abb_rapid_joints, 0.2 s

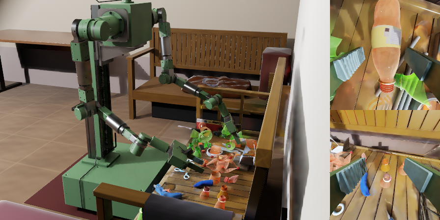R joints 88 -96 -66 -78 60 38 -79, 571 -338 160, 85 24 -48, 26 -96 -1, 68. L joints -100 -102 109 -61 25 52 -44, 661 249 46, 47 4 -88, 22 -97 7, 75. Torso joints 582. Base. Camera 870 -1656 916, -31 89 -34, 94 33 0
T_ROB_R: MoveAbsJ [88.0,-96.1,-65.6,-77.8,59.6,37.6,-79.5], vmax, fine, tool0;
T_ROB_R: g_MoveTo 68.1;
T_ROB_L: MoveAbsJ [-100.4,-102.2,108.6,-61.5,24.6,51.7,-44.1], vmax, fine, tool0;
T_ROB_L: g_MoveTo 74.8;
Set_torso [581.9];
Set_base [0.0,0.0,0.0];

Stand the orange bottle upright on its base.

T_ROB_R: g_MoveTo 68.3;
T_ROB_L: MoveAbsJ [-100.9,-102.2,108.6,-60.3,24.6,50.9,-44.5], vmax, fine, tool0;
T_ROB_L: g_MoveTo 73.3;
